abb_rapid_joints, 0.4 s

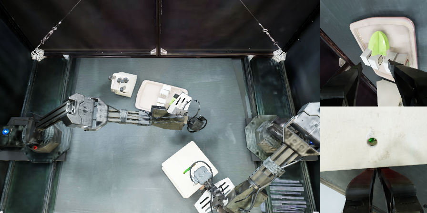R joints 45 11 22 -21 61 111, -211 -178 54, 26 16 -95, 59 -81 3, 0. L joints 0 44 -28 40 77 19, 147 -65 77, 64 -2 -77, -66 50 -56, 42. Camera -255 1 1016, 37 -1 -93, 0 -100 1
T_ROB_R: MoveAbsJ [44.9,11.3,22.4,-20.8,61.3,111.1], vmax, fine, tool0;
T_ROB_R: g_MoveTo 0.0;
T_ROB_L: MoveAbsJ [0.5,44.1,-28.2,40.3,76.8,19.3], vmax, fine, tool0;
T_ROB_L: g_MoveTo 41.8;

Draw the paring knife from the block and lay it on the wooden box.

T_ROB_R: MoveAbsJ [47.5,9.3,19.6,-19.6,66.7,111.1], vmax, fine, tool0;
T_ROB_R: g_MoveTo 40.0;
T_ROB_L: MoveAbsJ [-1.2,36.1,-17.2,42.3,80.0,15.3], vmax, fine, tool0;
T_ROB_L: g_MoveTo 31.0;
